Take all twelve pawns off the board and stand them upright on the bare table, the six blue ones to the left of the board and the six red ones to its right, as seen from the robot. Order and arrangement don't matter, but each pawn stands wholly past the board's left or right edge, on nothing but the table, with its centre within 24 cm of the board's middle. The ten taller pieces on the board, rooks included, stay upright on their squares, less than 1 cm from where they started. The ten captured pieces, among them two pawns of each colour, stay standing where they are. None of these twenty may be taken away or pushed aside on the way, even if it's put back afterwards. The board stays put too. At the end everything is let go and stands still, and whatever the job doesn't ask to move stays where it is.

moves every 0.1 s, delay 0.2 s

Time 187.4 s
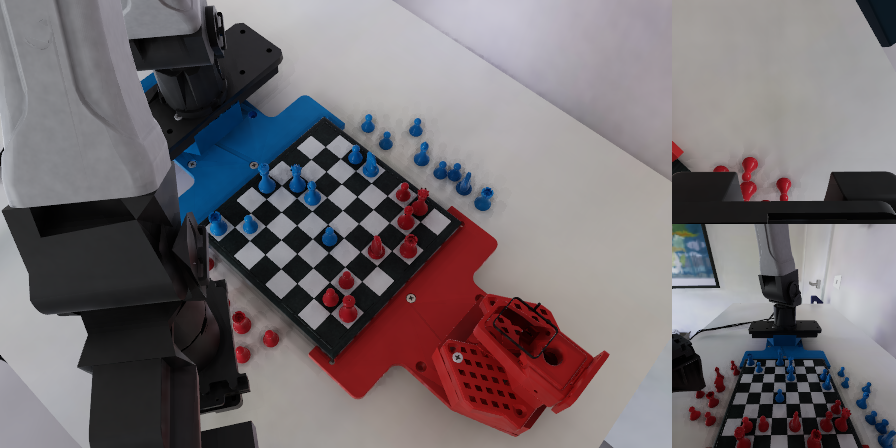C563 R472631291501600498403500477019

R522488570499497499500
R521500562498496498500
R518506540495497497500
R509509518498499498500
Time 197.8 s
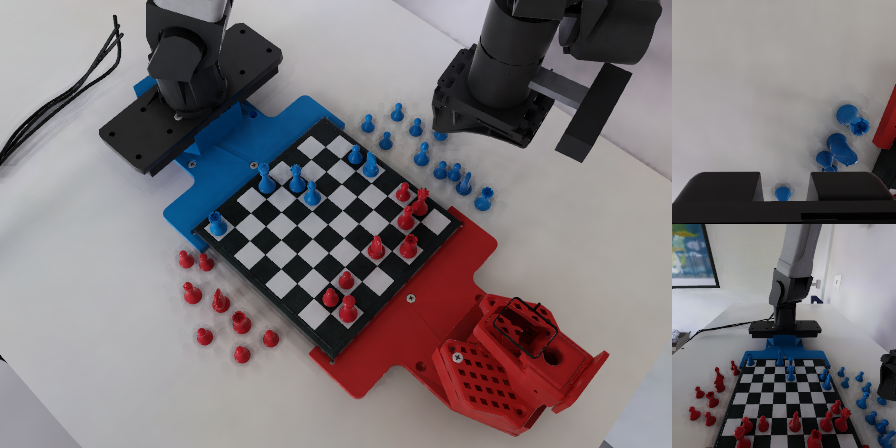C563 R531635348500600500448500415005

R499500501500500500516
R500484500499500497514
R502467499498500493500
R497456492496504490500
R494452485493508488500
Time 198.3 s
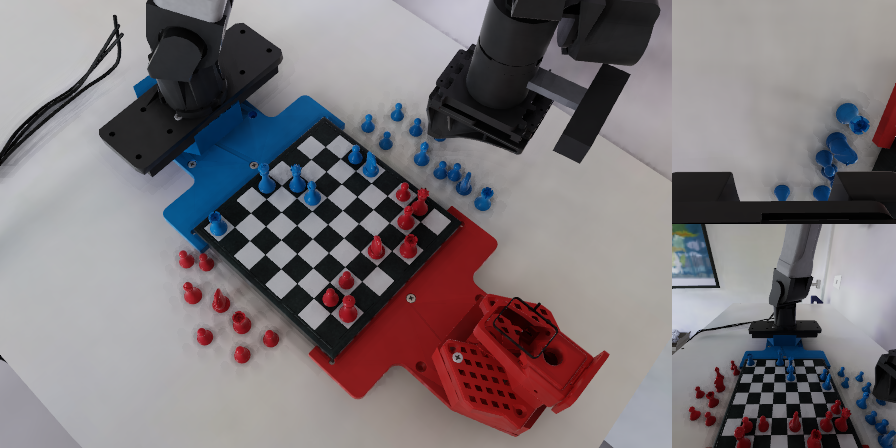C563 R530634348500600500448500415021

R487468481490512485500
R482485477486514482500
R476495477484515482500
R472496477483515483500
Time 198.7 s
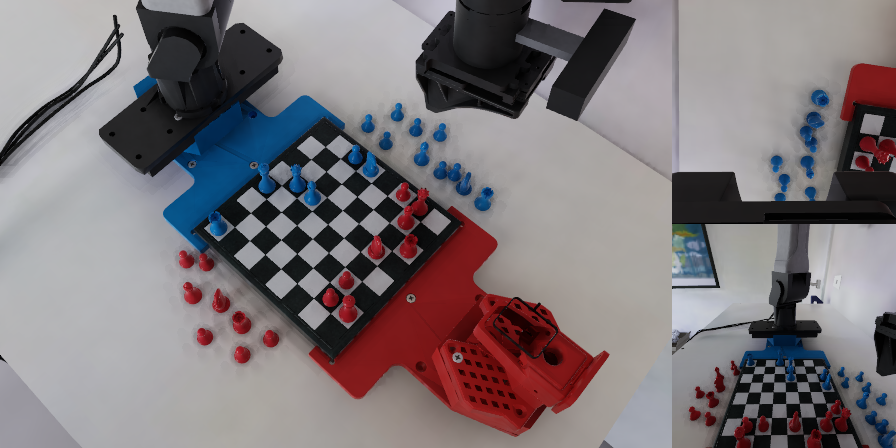C563 R527623346514599495444504417021

R471496480483514483500
R473496482483512483500
R470498483484512486500
R468500484484512488500
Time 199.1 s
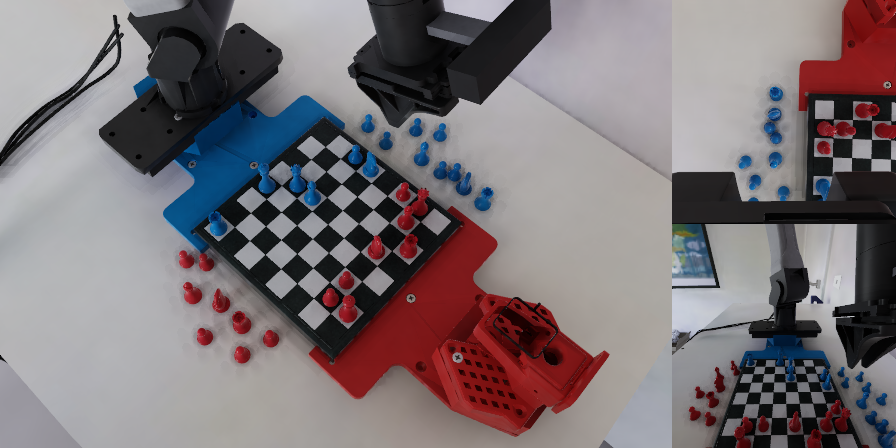C563 R518623341532592477435504424021

R478501487488510488500
R489503489491508489500
R495506493495505495500
R496509497497502500500
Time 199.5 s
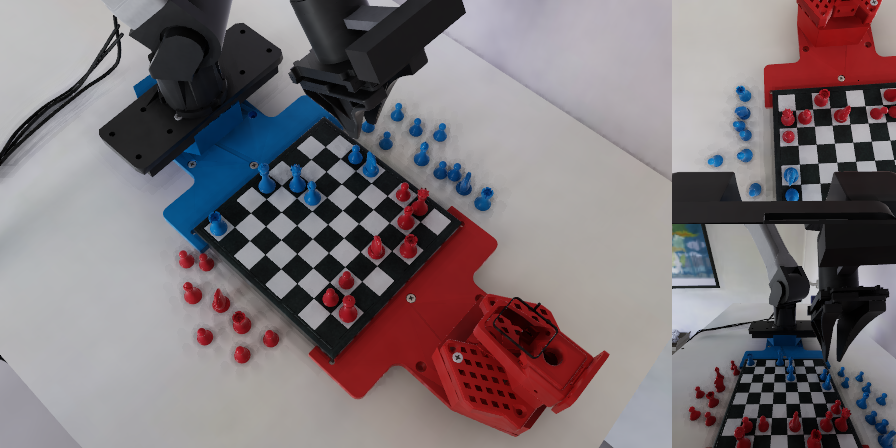C563 R509624338542583463429504429021

R497506498
R498502498
R499499498
R500498498
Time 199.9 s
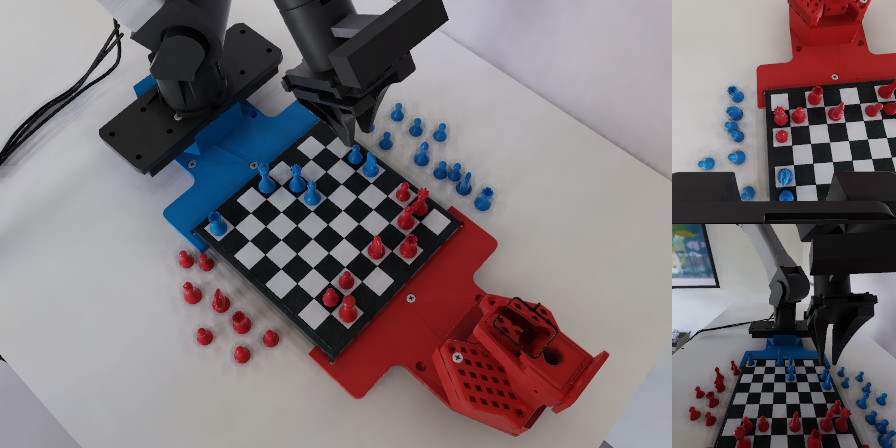C563 R508626338543581460428504430021

R500498498
R500499498
R500499498
hold
R500505499500500501500
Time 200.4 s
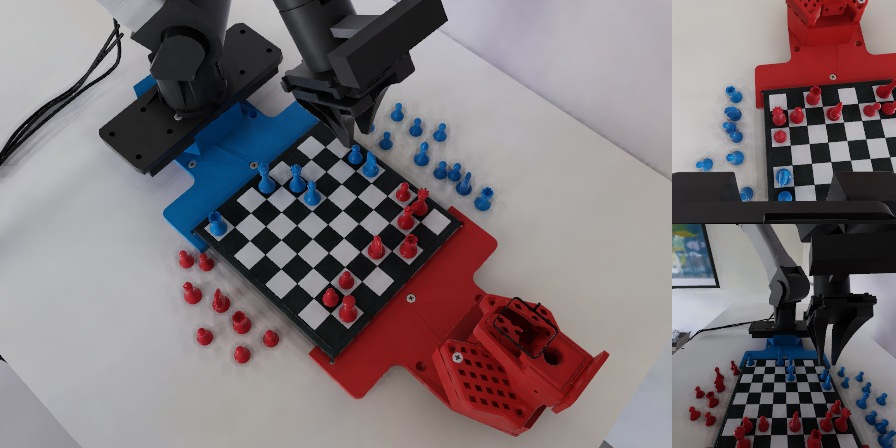C563 R508626338543581459428503431021

R500511499500500503500
R500513499500500504500
R498514500501500506500
R498510500500500504500
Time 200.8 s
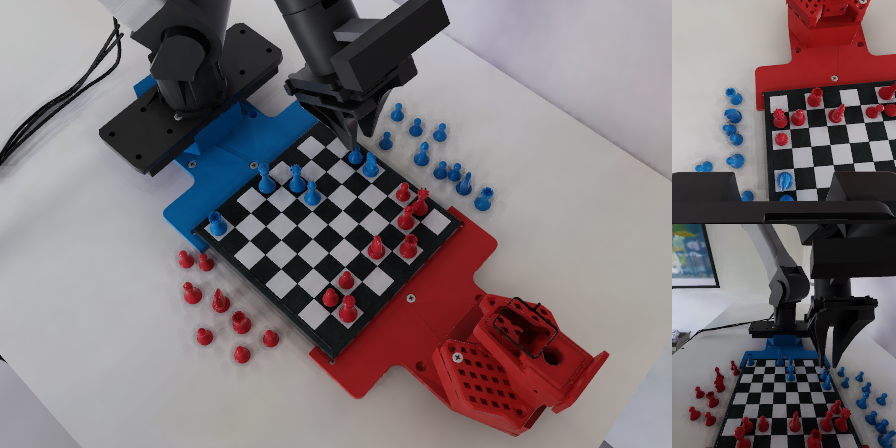C563 R509628337542581459428502431021

R499506500
R500502499
hold
hold
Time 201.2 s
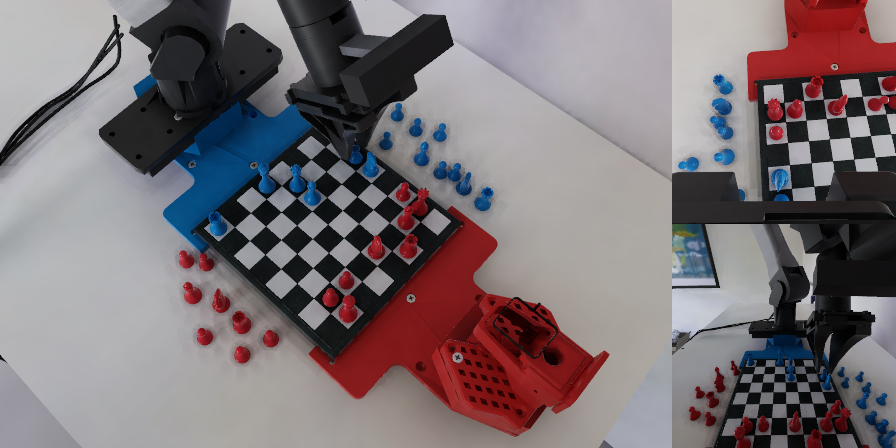C563 R508631337537583459428498431021

hold
R503498500500500499479
R504496500500500497479
R508481499500500493493
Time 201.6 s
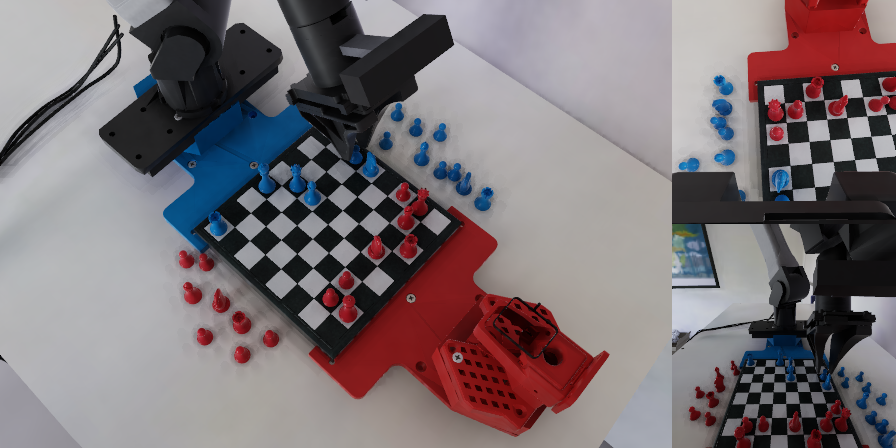C563 R508631337538583459428499431014

R511466499500500488495
R509460500500500490495
R511456500500499492495
R520471504500493496495
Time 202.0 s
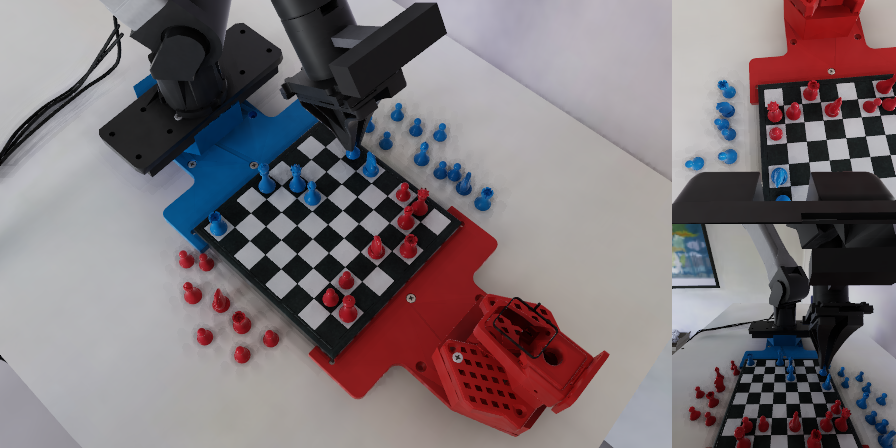C563 R507627337541581459428502431005

R529484508501487498495
R545491512500479501495
R556493517500473504495
R566490518500472503495
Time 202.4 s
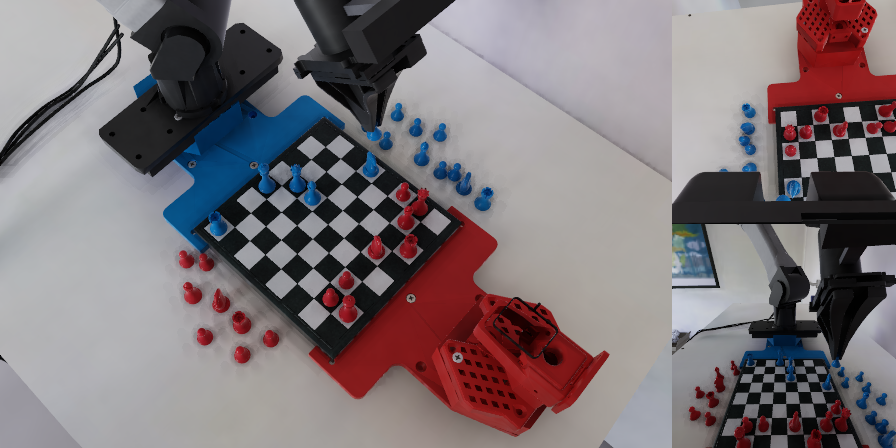C563 R513620337547579460431504428005

R568488518500473502495
R547509515501478503495
R524532513502483505495
R504541509502490507495
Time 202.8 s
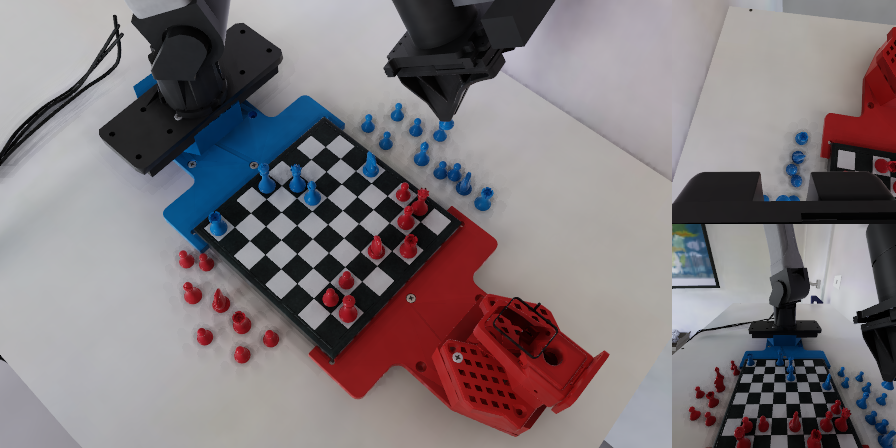C563 R533621341551581470449500414005

R495541506502495506495
R495526503501499503495
R498514501501501501495
R500505502
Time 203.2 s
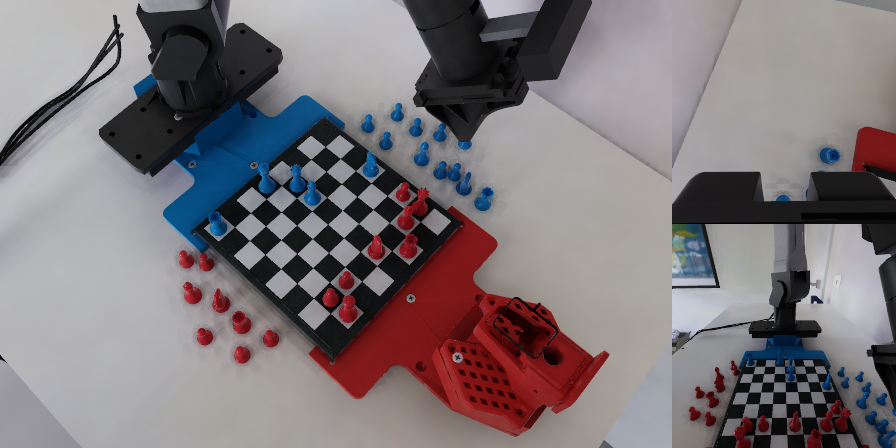C563 R536633343549583474456498410005

R501502502
R500501502
R500501502
R500501502
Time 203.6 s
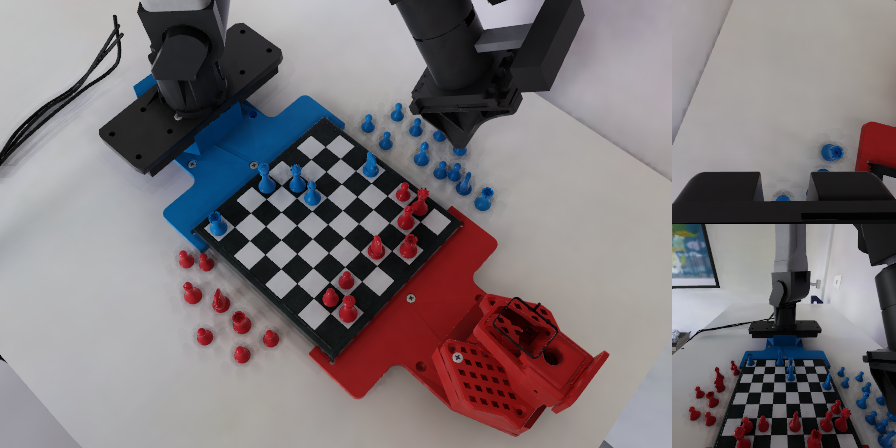C563 R536635343549583474455498411005

R500501502
R500501502
R500501502
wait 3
R501500501500500500514
R501500501500500500512
R501485501500499496511
R502471500500499493500
R501453489500500490500
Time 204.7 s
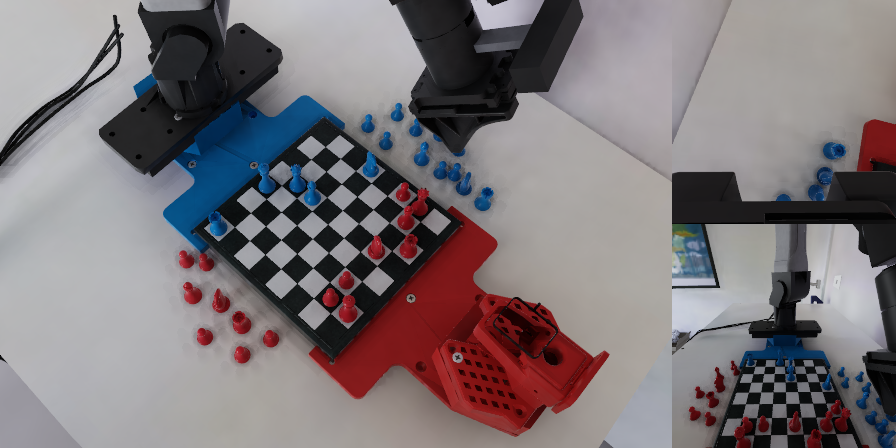C563 R536635343549584474455498411018

R501443479499501490500
R476466464499506496500
R455488455498509500500
R456503458498509500500
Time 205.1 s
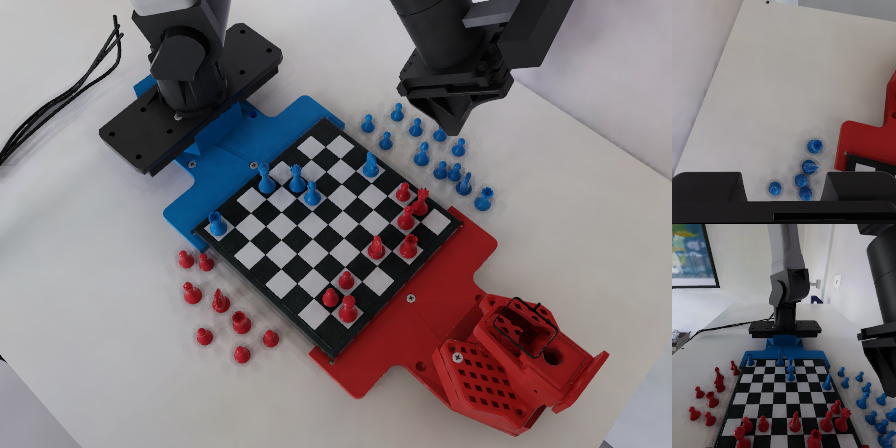C563 R533624340552581474453502412017

R466509467498507499500
R486509484499503500500
R494510496499502502500
R497509501500500503500
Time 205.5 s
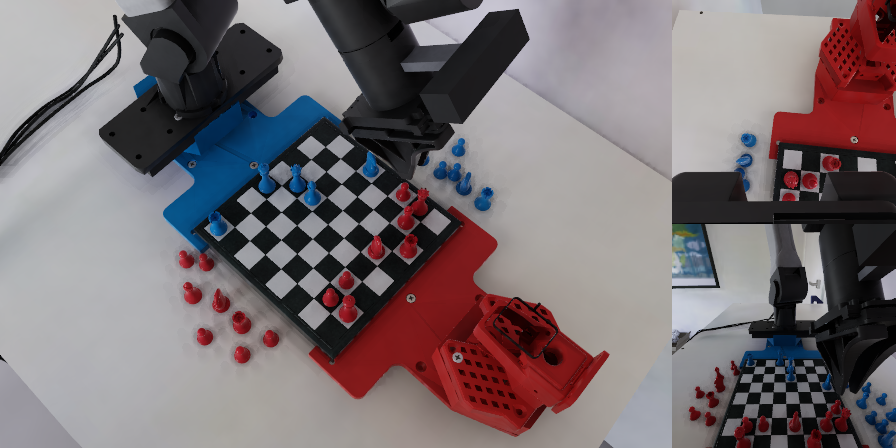C563 R521624327549580466441501419017

R496506501
R498502499
hold
R499500499
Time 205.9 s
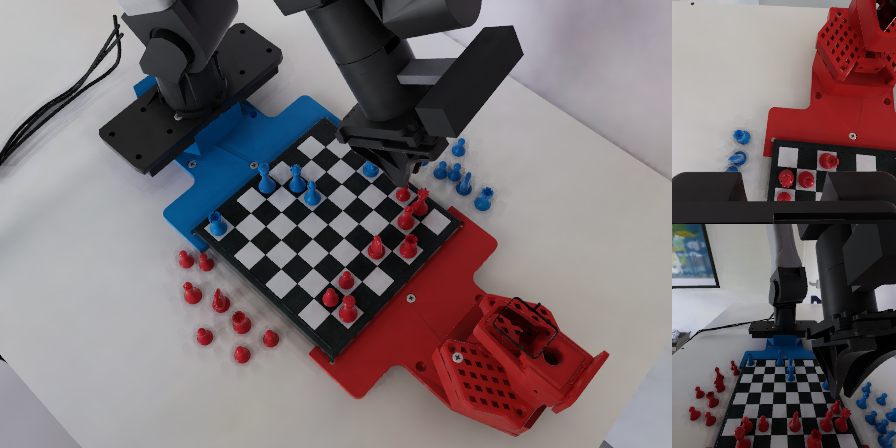C563 R520626327548581466441501419017

R498500499
R498500499
R498500498
R499499498
R500499498
R500499498
hold
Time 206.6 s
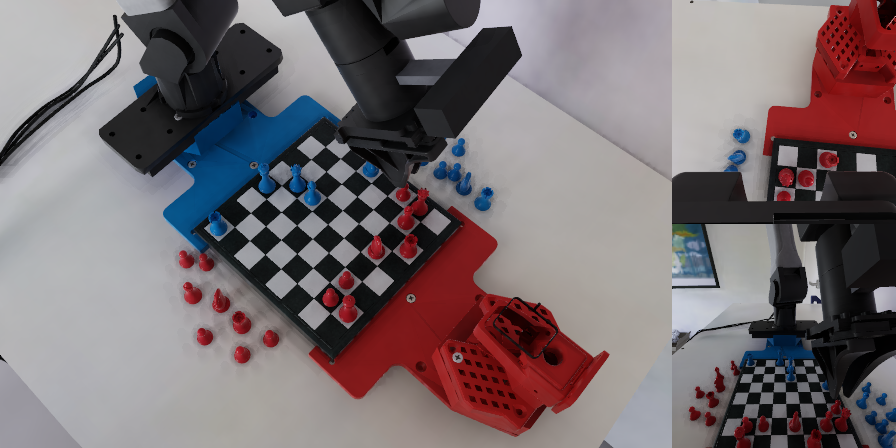C563 R520627327547581466441501419017

R501504499500500501500
R501509500500500502500
R500513500501500504500
R498516501502500505500
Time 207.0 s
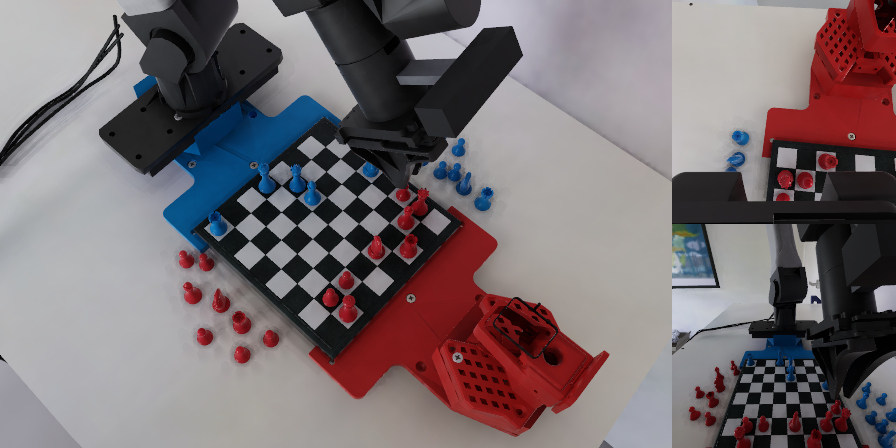C563 R520627326548581465441500419017

R498512501501500504500
R498508502
R499505501
R500503501
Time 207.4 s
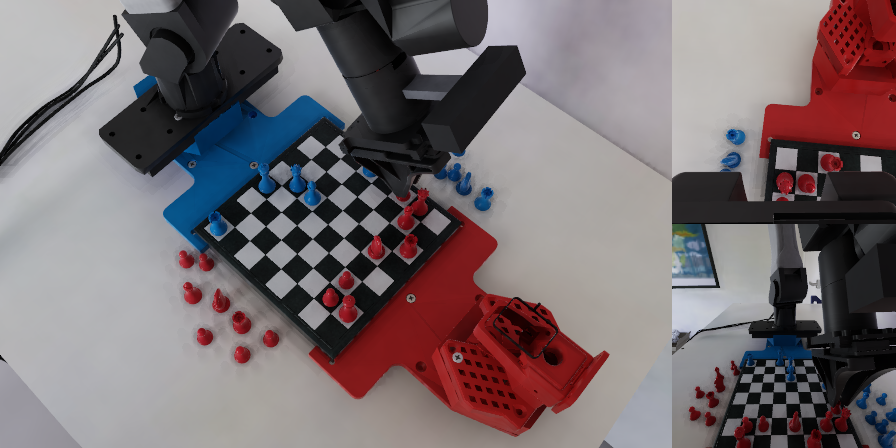C563 R520630326545583466441499419017

R499503501
R499503501
R499503501
R500502501
hold
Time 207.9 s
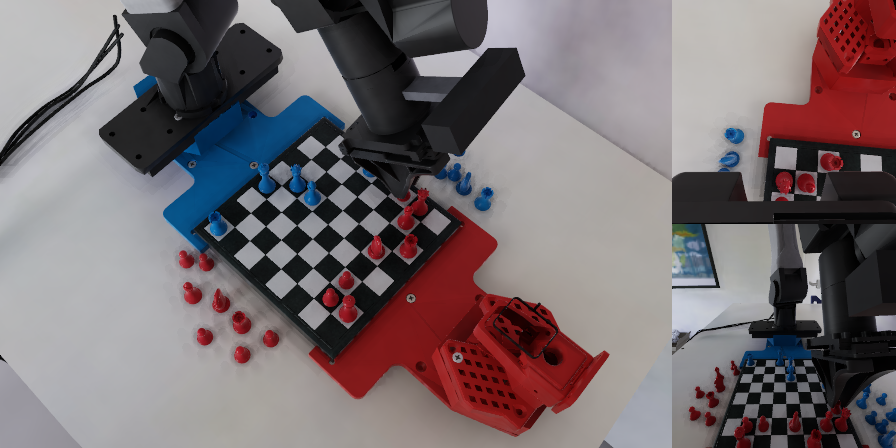C563 R520631326544583466441498420017

hold
hold
hold
R501499500501500500483
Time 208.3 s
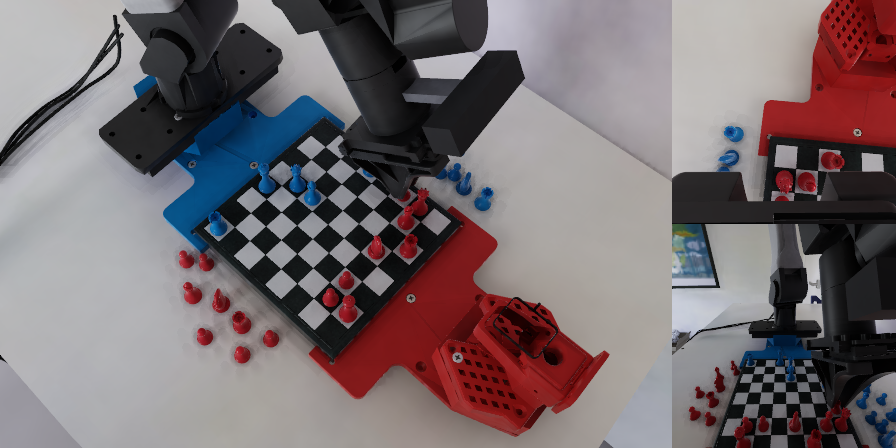C563 R520631326544583466441498419017

R501499500500500500483
R500488500499500496494
R499477501498499493495
R504458495497498491495
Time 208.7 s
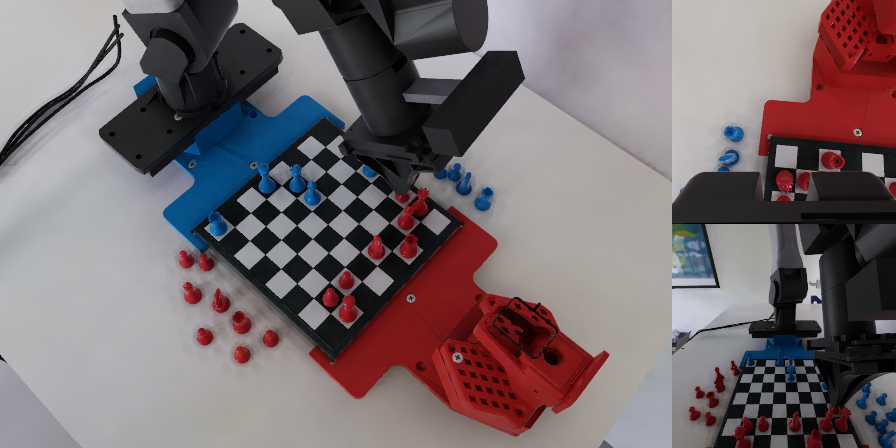C563 R520631326544583466441498420005

R508445489497496491495
R499453472497498494495
R488463457495500494495
R469484444497503499495
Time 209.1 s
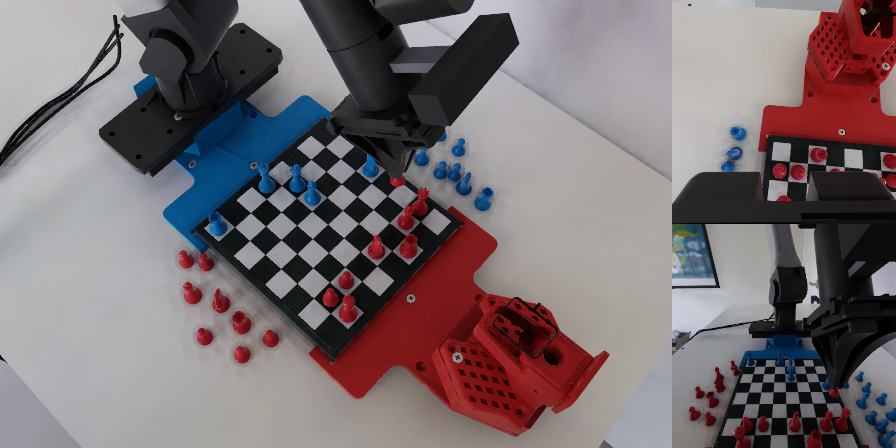C563 R518621325547580464440499420005

R462495437498504502495
R460494431498506502495
R460490427497508500495
R459514440500509500495
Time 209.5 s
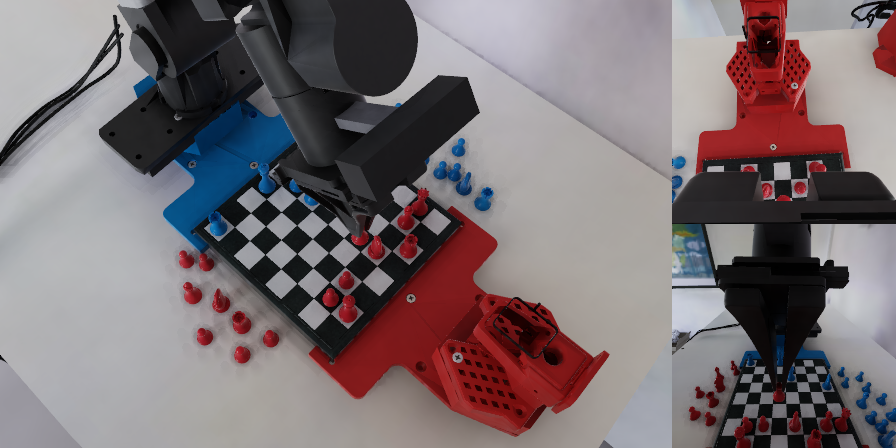C563 R506618305540581456428498431005

R458542454503509501495
R469551478506505501495
R479547495506503501495
R495527504504499500495
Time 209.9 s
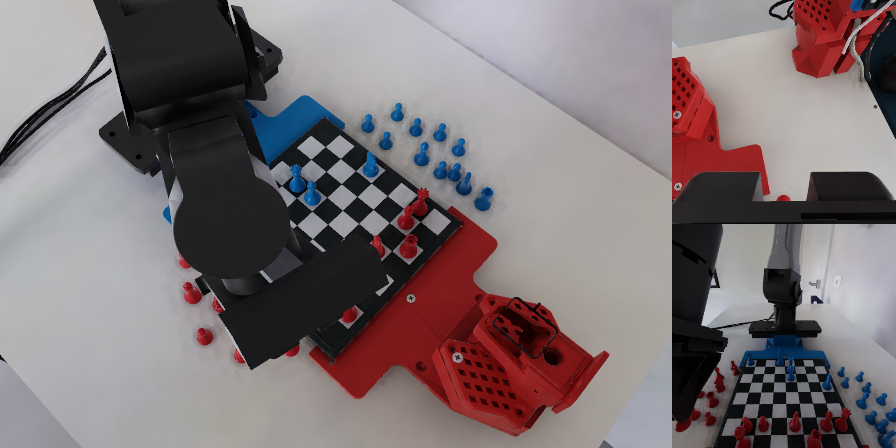C563 R492625283531581450417497444005

R503514505
R504505504
R503503503
R502502503
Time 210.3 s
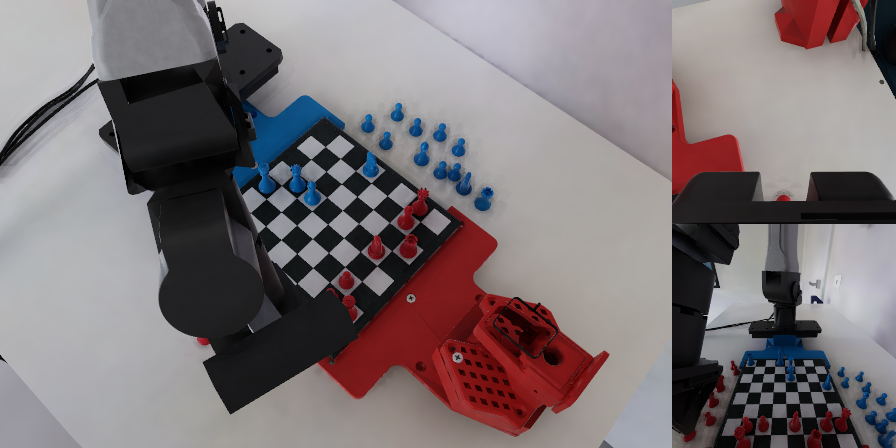C563 R489634283529583452416498446005

R502502503
R501502503
R501502503
R501502503
R501501502
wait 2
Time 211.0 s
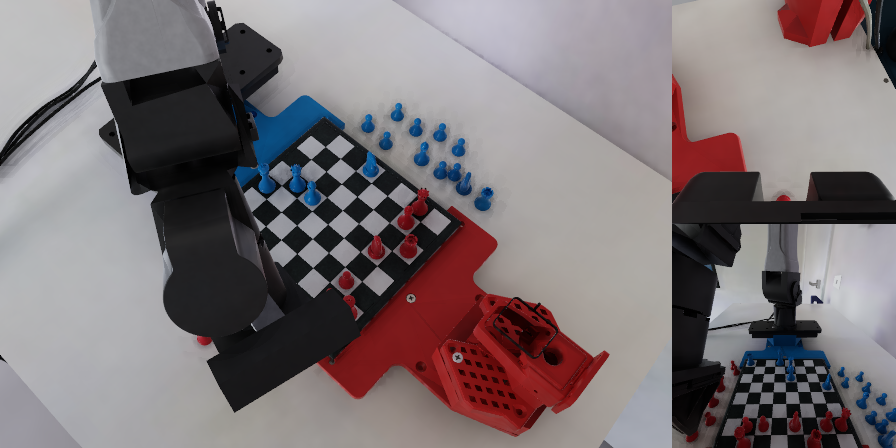C563 R489635284529583453416498445005

hold
hold
hold
hold
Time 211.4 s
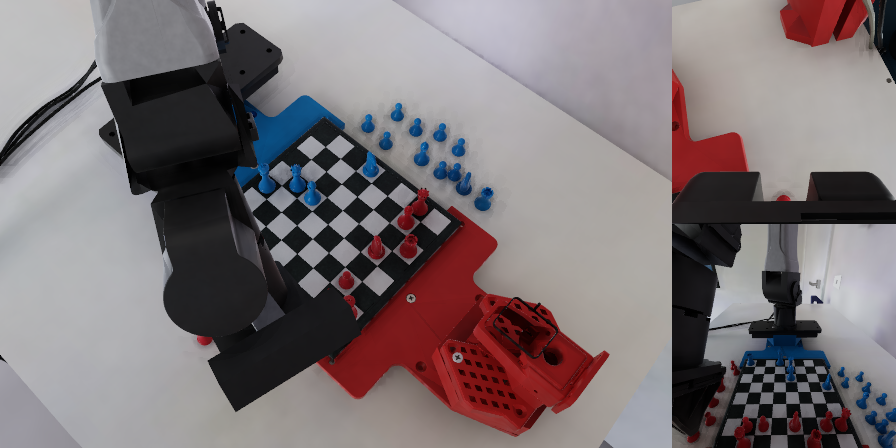C563 R490635284530583453417499445005

R500500500500501501514
R500500500500501501508
R500486499496500500507
R499472499493500499495
R509451497490495498500
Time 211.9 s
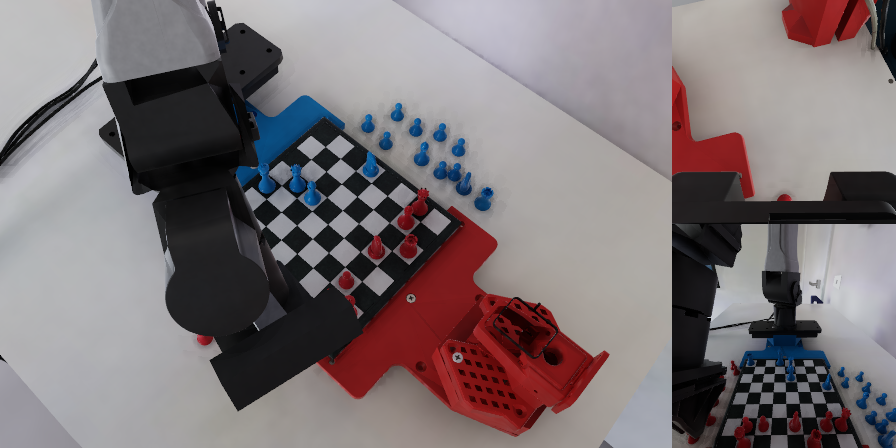C563 R490635284530583454417499445014

R519438494487489497500
R528461516493482498500
R532485537497477499500
R528503538500480500500
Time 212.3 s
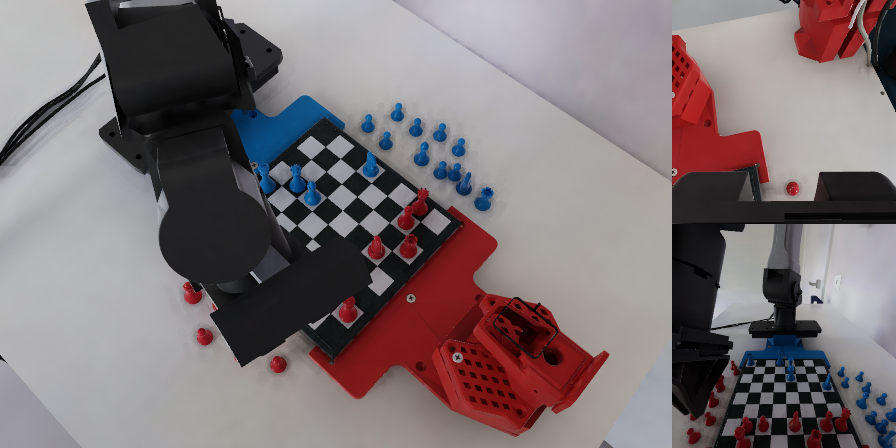C563 R492624287534580451420497440012

R521509528499485500500
R509509512500494501500
R501510504501500502500
R497508500501502502500
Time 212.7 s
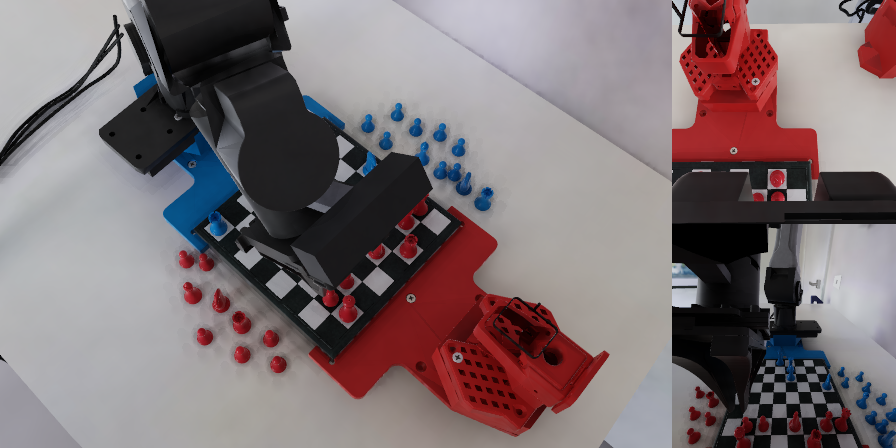C563 R501624298544580459434498425012

R497506501501502502500
R497502500
R498500498
R498500499
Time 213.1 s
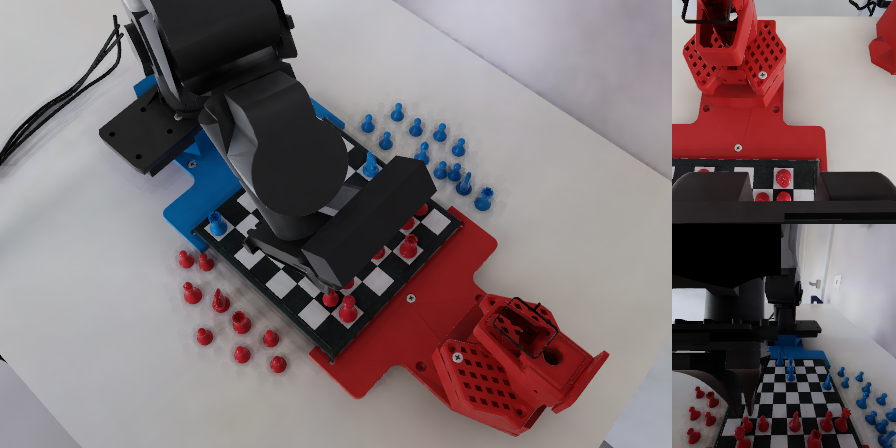C563 R502626299544581461435498424012

R498500499
R498500499
R498500499
hold
hold
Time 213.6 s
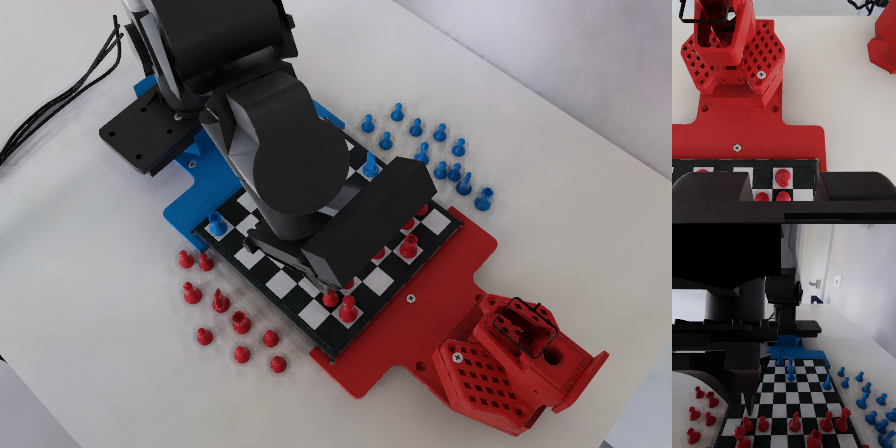C563 R501626299543581460434498425012

hold
hold
R501501499
R502503499
R501503499
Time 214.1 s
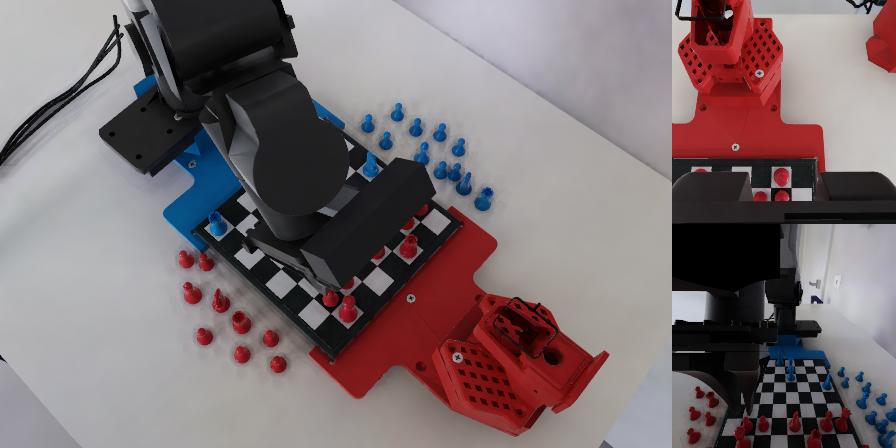C563 R501627299542581460434497425012

R500504501
R500503502
R500502502
R500502502
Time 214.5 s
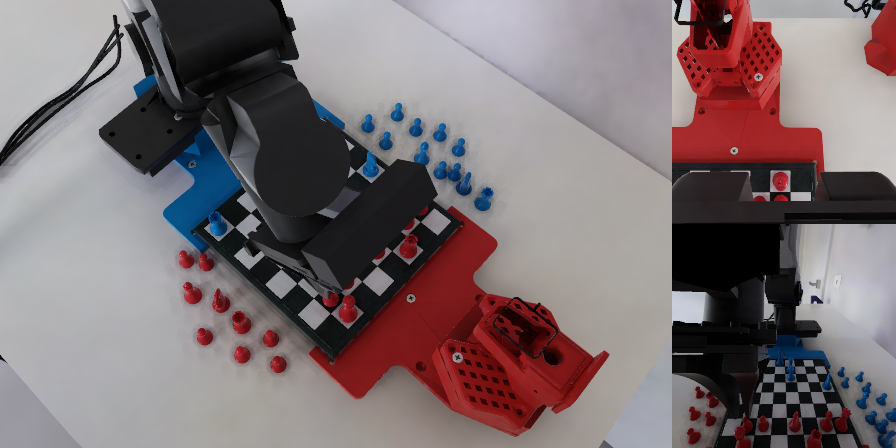C563 R502627298543580459434497425012

R500502501
R500502501
hold
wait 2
R500504500501500501500
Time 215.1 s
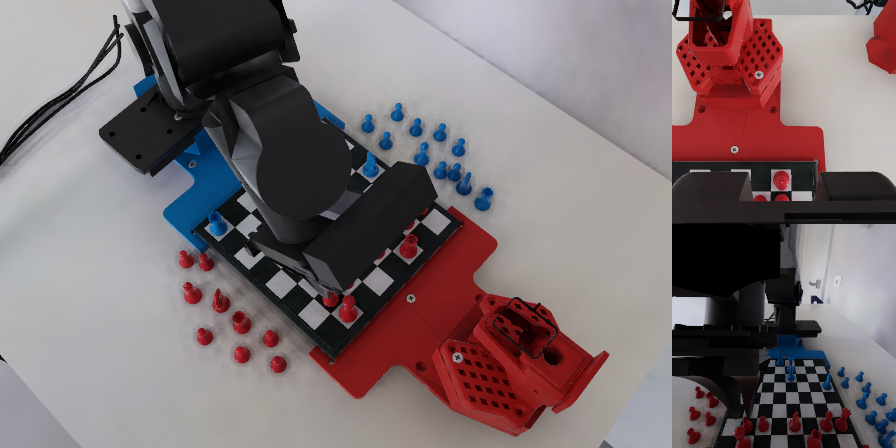C563 R502627298542581459434497425012

R500508500502500501500
R500510500503500501500
R500510500503500501500
R499507500
R499504500
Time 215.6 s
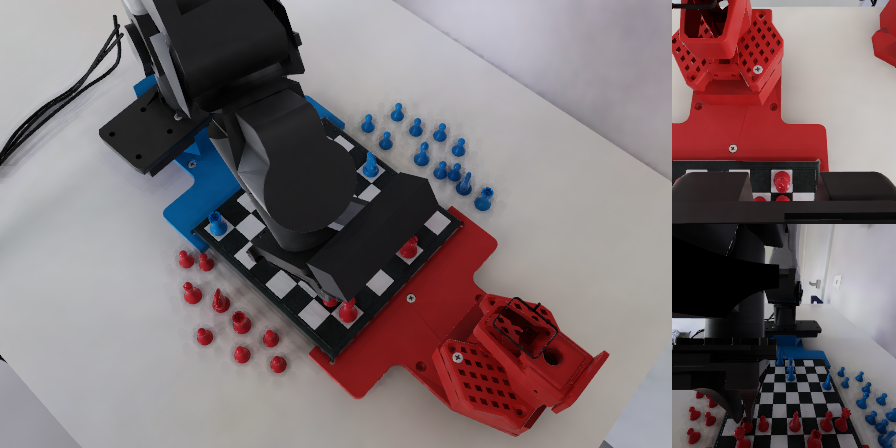C563 R502630298541583462434498425012

R499501499
hold
hold
hold
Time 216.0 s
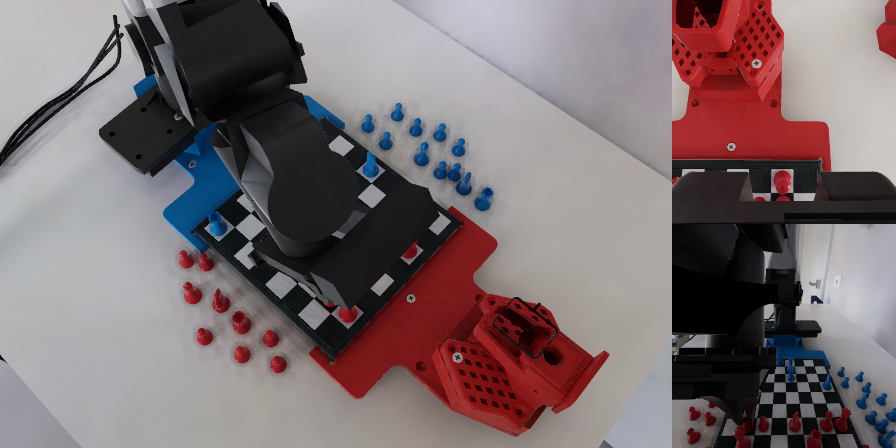C563 R502631298541583462434499425012

R499500499500500500488
R500500499500500500488
R500488500497500499495
R500476500494500497495
R502453494491500495495
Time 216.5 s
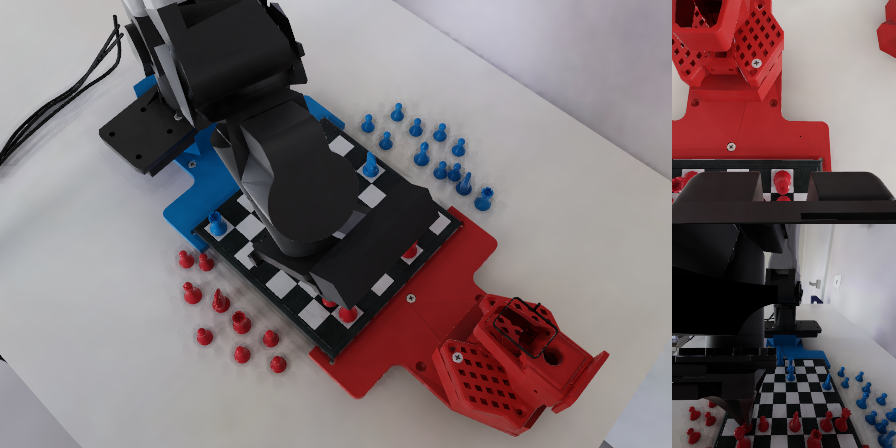C563 R502631299541583463434499425005

R506437488490500495495
R503451474493502496495
R498470461495503497495
R485508449500508500495
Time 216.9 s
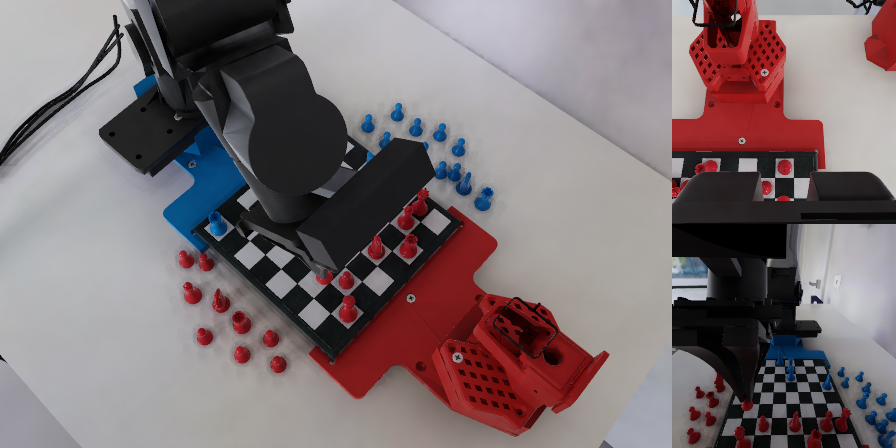C563 R501620299542581459434497425005

R481533438501510501495
R482535443500510500495
R484528455500508499495
R494520483502503500495
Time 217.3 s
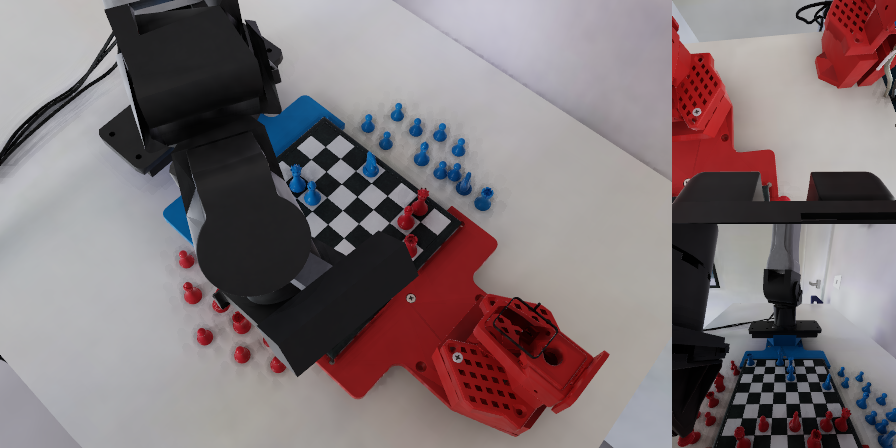C563 R496625282536581454425496434005

R503517504504500501495
R506508508
R505504506
R502502503
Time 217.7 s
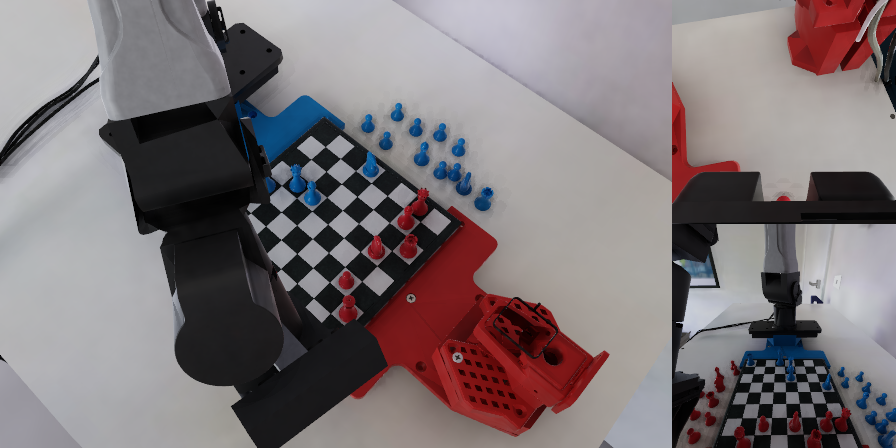C563 R493634277533583455421498438005

R502501501
R502501501
R502501501
hold
hold
